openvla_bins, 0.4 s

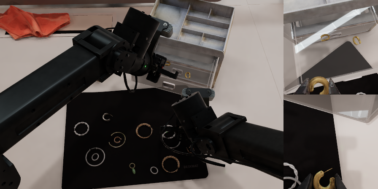R 132 83 755, 3 -2 100, 100 3 -3, 23. L 22 -72 709, 32 -3 95, 87 40 -28, 23. Camera 713, -1 -56 -83

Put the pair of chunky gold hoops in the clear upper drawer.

127 120 117 127 129 128 52 128 128 128 128 128 128 51
